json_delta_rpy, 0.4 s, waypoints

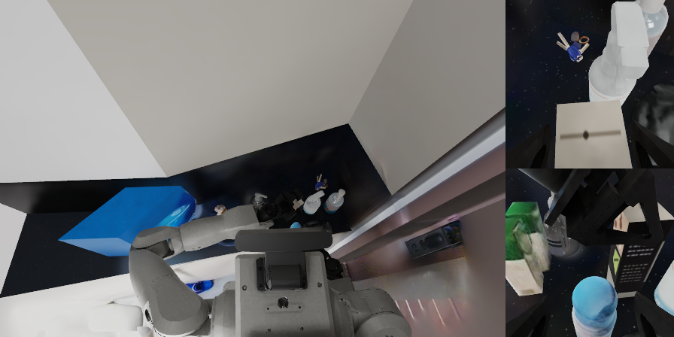R 321 -144 131, 82 46 -34, 49 -87 0, 67. L 434 -142 147, 41 -67 -61, -85 -53 1, 65. Camera 46 57 1301, 44 -1 -90, -3 -100 0

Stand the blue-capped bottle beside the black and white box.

{"right": {"position": {"x": 12.2, "y": 3.9, "z": -6.3}, "rotation": {"roll": -0.1, "pitch": -0.1, "yaw": -0.2}, "grip": 0.28}, "left": {"position": {"x": -23.3, "y": 31.0, "z": 32.2}, "rotation": {"roll": -0.4, "pitch": -0.3, "yaw": -0.6}, "grip": 0.75}}
